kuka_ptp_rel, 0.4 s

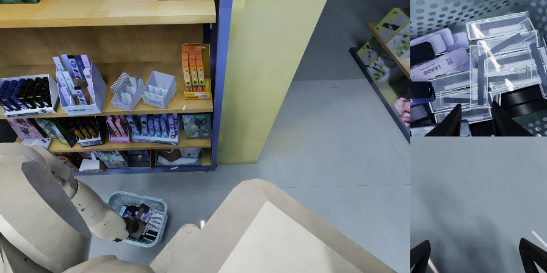R joints -15 -7 3 7 0 29 0, 473 -328 52, 77 -6 -63, 3 -99 13, 89. L joints -6 55 -84 -70 93 -18 -15, 29 434 78, 27 5 -96, 18 -98 0, 30. Torso joints -613. Base. Head 40 58. Camera 106 86 1156, 41 35 -84, 65 -76 0

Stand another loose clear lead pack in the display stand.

R: GRIP(88.9)
L: PTP_REL {A1 0.00, A2 -1.71, A3 0.05, A4 2.71, A5 0.16, A6 0.07, A7 1.03}
L: GRIP(31.3)
